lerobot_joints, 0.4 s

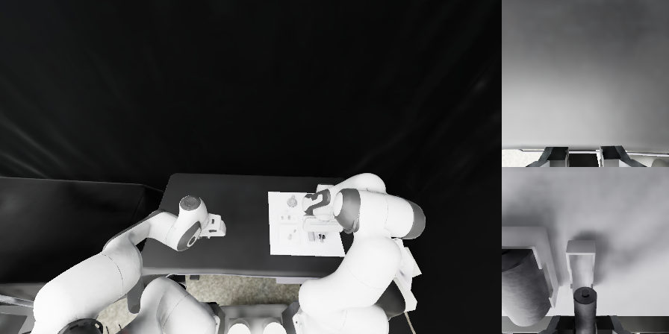R joints -22 22 8 -136 -12 120 43, 340 -351 52, -62 1 -78, -3 -100 1, 13. L joints -34 -41 38 -172 33 131 18, 290 230 201, 0 0 -100, 0 -100 0, 21. Camera -77 38 1089, 66 -2 -75, -2 -100 1
{"right_j1.pos": -22.1, "right_j2.pos": 22.3, "right_j3.pos": 8.0, "right_j4.pos": -136.4, "right_j5.pos": -12.2, "right_j6.pos": 119.7, "right_j7.pos": 43.0, "right_grip.pos": 17, "left_j1.pos": -33.8, "left_j2.pos": -41.5, "left_j3.pos": 37.7, "left_j4.pos": -171.6, "left_j5.pos": 32.5, "left_j6.pos": 131.5, "left_j7.pos": 18.4, "left_grip.pos": 27}

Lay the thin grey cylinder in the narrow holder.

{"right_j1.pos": -21.7, "right_j2.pos": 25.8, "right_j3.pos": 7.9, "right_j4.pos": -133.7, "right_j5.pos": -11.9, "right_j6.pos": 120.7, "right_j7.pos": 44.0, "right_grip.pos": 0, "left_j1.pos": -33.8, "left_j2.pos": -41.5, "left_j3.pos": 37.7, "left_j4.pos": -171.6, "left_j5.pos": 32.5, "left_j6.pos": 131.5, "left_j7.pos": 18.4, "left_grip.pos": 28}
